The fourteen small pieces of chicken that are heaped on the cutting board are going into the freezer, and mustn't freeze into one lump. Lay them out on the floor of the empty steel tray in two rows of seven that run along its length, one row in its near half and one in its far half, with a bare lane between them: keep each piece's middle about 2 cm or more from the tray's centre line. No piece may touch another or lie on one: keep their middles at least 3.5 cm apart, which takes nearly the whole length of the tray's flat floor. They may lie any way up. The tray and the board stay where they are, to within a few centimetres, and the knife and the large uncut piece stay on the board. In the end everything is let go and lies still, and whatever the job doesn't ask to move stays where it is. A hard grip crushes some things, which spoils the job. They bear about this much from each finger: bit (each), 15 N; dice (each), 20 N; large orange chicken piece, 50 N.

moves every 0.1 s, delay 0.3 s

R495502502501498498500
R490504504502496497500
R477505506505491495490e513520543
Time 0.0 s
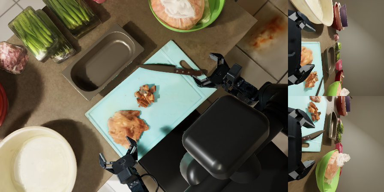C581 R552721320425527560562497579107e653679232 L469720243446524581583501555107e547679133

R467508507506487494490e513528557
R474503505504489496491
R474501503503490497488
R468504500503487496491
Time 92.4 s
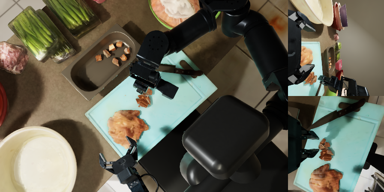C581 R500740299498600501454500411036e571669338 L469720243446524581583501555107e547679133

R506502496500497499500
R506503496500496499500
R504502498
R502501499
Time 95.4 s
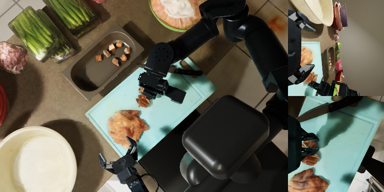C581 R508751294500600501460501408024e574675337 L469720243446524581583501555107e547679133

R500500500500500500495
R500496500500500500495
R500493500500500500506
R498485502500501500500
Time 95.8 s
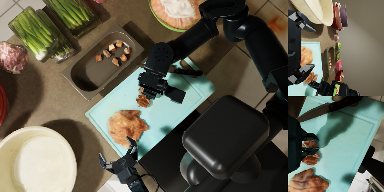C581 R508751294500600501460501408024e574675337 L469720243446524581583501555107e547679133

R496479503500503500500
R489476507501507501500e501496502
R484476510501511502500e499497501
R478479512500515502500
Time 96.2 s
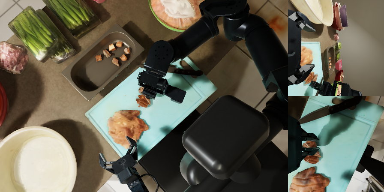C581 R508746294501600500459501409024e574673338 L469720243446524581583501555107e547679133

R475482514501517501500
R473482516501518501500
R473482515501518502500
R475483514501517502500
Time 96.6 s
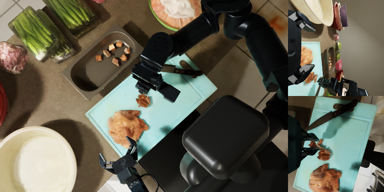C581 R500737299499600502441501419024e573672338 L469720243446524581583501555107e547679133

R477484512500515501500
R484489509500511501500e490488500
R489493506500507501500e493487501
R496496504
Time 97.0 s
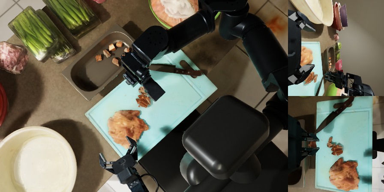C581 R490731305498600503423500436024e569669337 L469720243446524581583501555107e547679133

R498498501
hold
hold
hold
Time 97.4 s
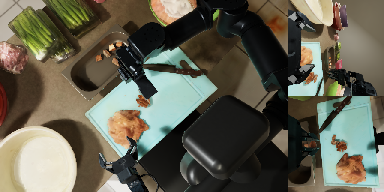C581 R487729307497600503420500441024e567667337 L469720243446524581583501555107e547679133

hold
R495501504500498501500
R490502508499496501500
R480502515499493503500
R473503520498490505500
R478502518499493504500
R478503518499494503500
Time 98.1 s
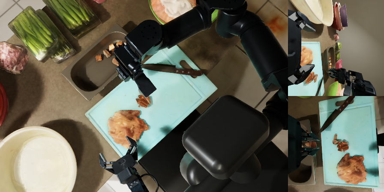C581 R483730309495600501424497435024e565666337 L469720243446524581583501555107e547679133

R473506518499491504500
R476506519499492504500
R480514513499494503500
R482522510500495502500
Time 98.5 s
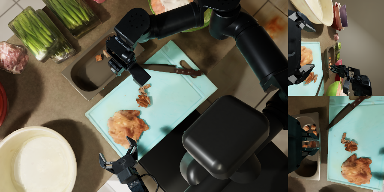C581 R473731316489599497433490426024e558664333 L469720243446524581583501555107e547679133

R490517505
R495517501
R497520499
R499522498
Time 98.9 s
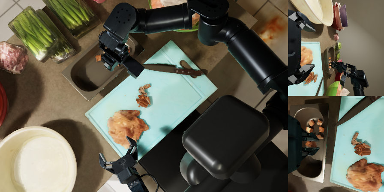C581 R466737320486599496439488422024e550664328 L469720243446524581583501555107e547679133

R500517498
R500514498
R499512498
R500511498
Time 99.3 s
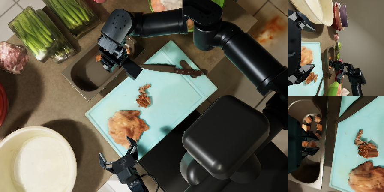C581 R465744320486599496439488422024e547665325 L469720243446524581583501555107e547679133

R500509499
R500509499
R500506499
R501505499
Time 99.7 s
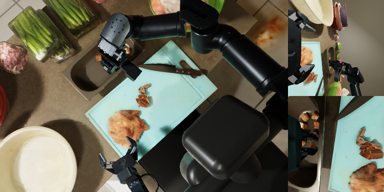C581 R465748320486599496439488422024e546667323 L469720243446524581583501555107e547679133

R500506500
R501505499500500500514
R501504499500500500509
R501502499500500500506
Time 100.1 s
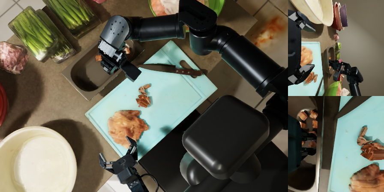C581 R464750320486599496439488422024e545667322 L469720243446524581583501555107e547679133

hold
hold
hold
hold
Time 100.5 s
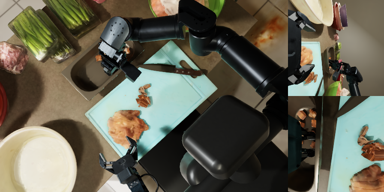C581 R464750320485599496439488422032e545668322 L469720243446524581583501555107e547679133

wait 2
R500497501
R501494501
R501488503501501501500
R500484506
R497485515505503502500
R495487522509506502500
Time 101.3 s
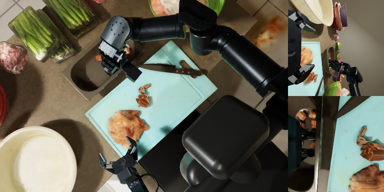C581 R465748320485599497438488422032e547667324 L469720243446524581583501555107e547679133

R493493526511507503500
R492497526511507504500
R495499517507504502500
R497504511504503501500
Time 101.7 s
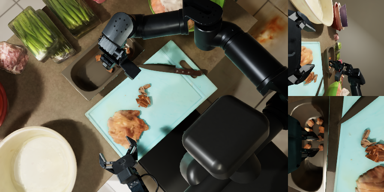C581 R463744328483598508433494426032e549666326 L469720243446524581583501555107e547679133

R496508512504503501500
R496509510503502501500
R497509505
R498508502
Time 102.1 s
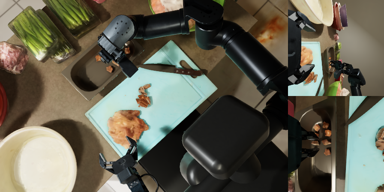C581 R461745335481596518429499430032e549666326 L469720243446524581583501555107e547679133

R498508501
R499508501
R499506501
R499507501
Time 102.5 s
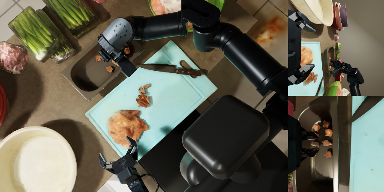C581 R460748336480596519428499430032e547667324 L469720243446524581583501555107e547679133

R499507501
R500505500
R500502500
hold
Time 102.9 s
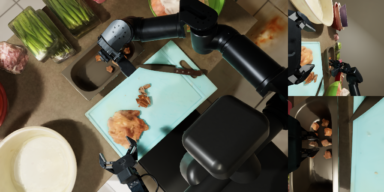C581 R459750337480596519428499430032e546668323 L469720243446524581583501555107e547679133

hold
hold
hold
R500500500501500500495
